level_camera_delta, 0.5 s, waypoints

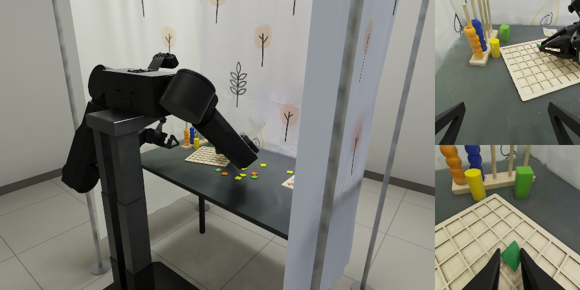R 5 549 1452, -36 47 81, 91 -3 42, 23. L -232 476 1358, 57 45 68, 77 0 -64, 99. Camera 589, 0 34 94, 100 0 0

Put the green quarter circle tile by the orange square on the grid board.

R503511496496500499494 L500500500500500500499
